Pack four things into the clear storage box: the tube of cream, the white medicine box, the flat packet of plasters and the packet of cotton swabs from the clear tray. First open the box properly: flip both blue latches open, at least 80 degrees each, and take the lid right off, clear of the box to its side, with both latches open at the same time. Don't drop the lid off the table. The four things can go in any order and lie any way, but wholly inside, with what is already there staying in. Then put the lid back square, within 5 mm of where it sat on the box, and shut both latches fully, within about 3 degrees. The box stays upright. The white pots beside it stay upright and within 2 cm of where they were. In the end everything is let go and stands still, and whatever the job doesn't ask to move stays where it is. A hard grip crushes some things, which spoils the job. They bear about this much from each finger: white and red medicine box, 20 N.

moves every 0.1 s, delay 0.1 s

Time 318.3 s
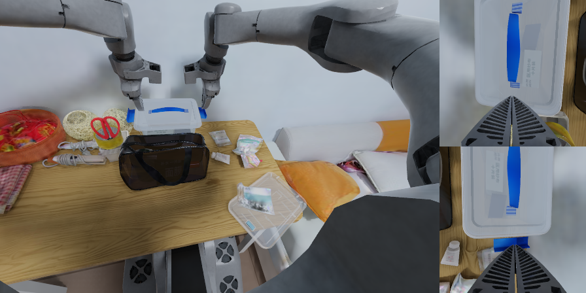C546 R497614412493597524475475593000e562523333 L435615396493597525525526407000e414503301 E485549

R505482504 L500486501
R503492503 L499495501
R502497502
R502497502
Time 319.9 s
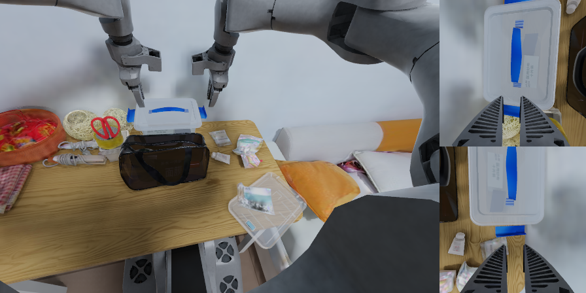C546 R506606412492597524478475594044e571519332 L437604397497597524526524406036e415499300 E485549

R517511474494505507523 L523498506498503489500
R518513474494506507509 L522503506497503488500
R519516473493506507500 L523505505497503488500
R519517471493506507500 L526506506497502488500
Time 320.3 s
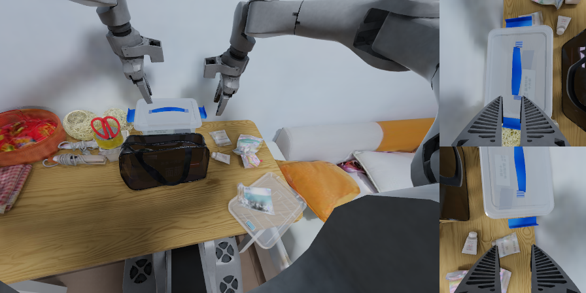C546 R513610402485597517486481597065e583520328 L446603399513597520526516405036e418500301 E485549

R519517472493506506500 L526507505497502488500e517508509
R519516471493507507500 L524508505497503488500e519510509
R519516471494507507500 L520504508498503488500
R520517471494506506500 L521508505497503488500
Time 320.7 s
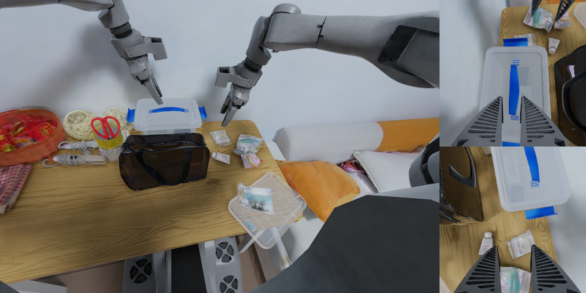C546 R520616391477597511497488599065e595524322 L455604401531594516526507404036e424504304 E485549

R517519471493506507500 L515517502498502493500
R515520472492507509500 L512525501e515515505
R512519474493506508500 L509524500
R506525479496504505500 L505521498
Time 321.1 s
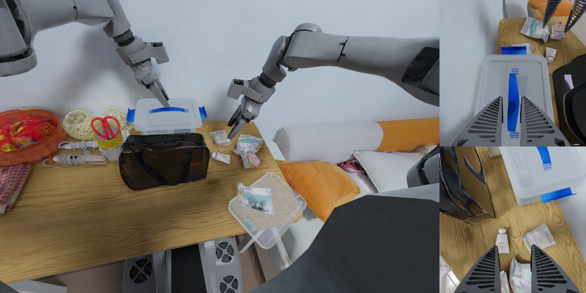C546 R527622382469595505505497600065e603528315 L460609402537592514525504403036e432510307 E485549

R499532482498502503500e507520489 L501515500
R496532483e504520492 L500512501
R496537484 L501508500501501501495
R492532491 L501505500501501501495
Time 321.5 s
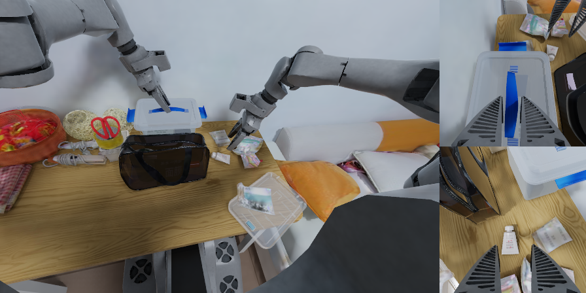C546 R527634375467594504509499600065e606534311 L462615402537592513524504403034e434513308 E485549

R489527493 L496503500e507499501
R490523493 L496502501e512499502
R493516493 L495499503
R495508495 L497501503500500501495
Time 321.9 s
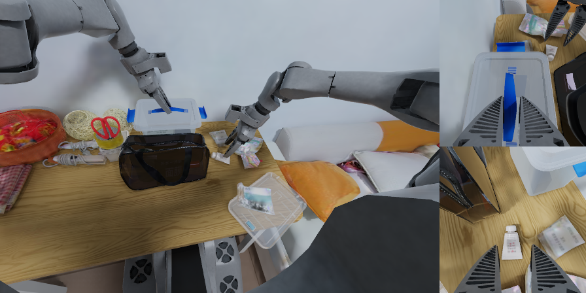C546 R525642375467594504509499600065e605537311 L461615402537592513525504403031e435512308 E485549

R496504497 L499502502500500500495
R497503497 L502503500500501500492e495503500
R497502497 L500502500500501500492e493502500
R497502497 L496506497499499500492
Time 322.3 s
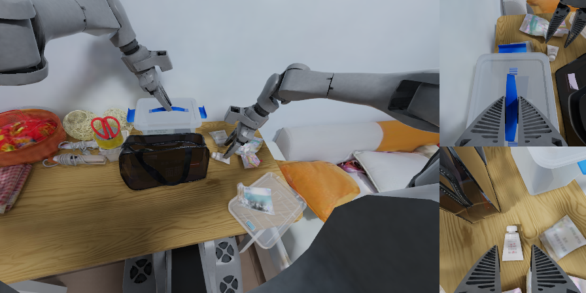C546 R525643375467594504509499600065e605538311 L462614403537592514524505403024e435512308 E485549

R497502497 L496505498499499501495
R498502498 L496504498499499501495e504502501
R499502499 L496500499499499500506
L496495500
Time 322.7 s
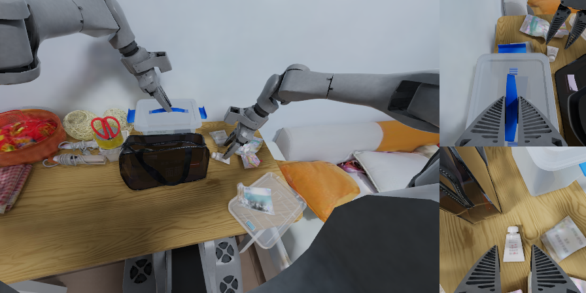C546 R524643374466594504508499600065e605538311 L461614402538592514525505403023e434512308 E485549

L498493500
L498491500
L498491501
L498492502
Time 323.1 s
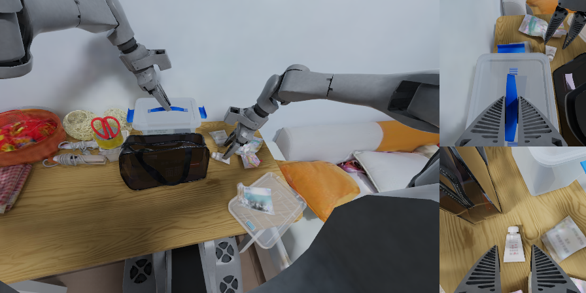C546 R524643374466594503508499600065e605538311 L461612401537592513524504403023e433510308 E485549

L499492503
L499492503
L499492502
L500494502
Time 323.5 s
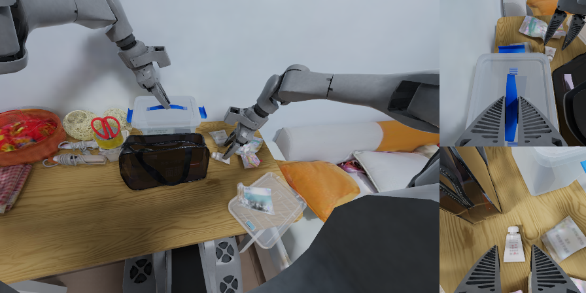C546 R524643374466594503508499600065e605538311 L460610402537592514524505403023e433509307 E485549

L500496502
L499497502
L499497502
L500498502
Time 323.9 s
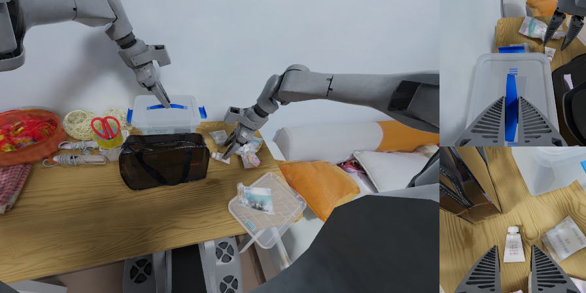C546 R524643374466594503508499600065e605538311 L461609402537592514524505403023e432508307 E485549

L500498502
hold
hold
hold
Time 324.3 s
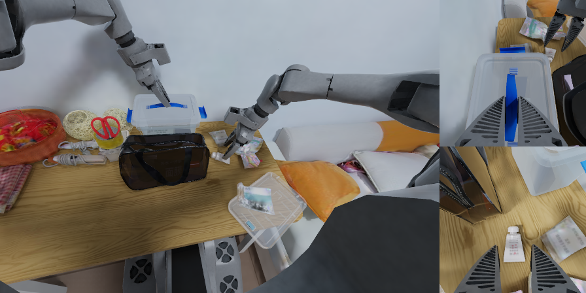C546 R524643374466594503508499600065e605538311 L460609402537592514525505403023e432508307 E485549

hold
R496506500500499500500
R493512499499497500500
R492519499
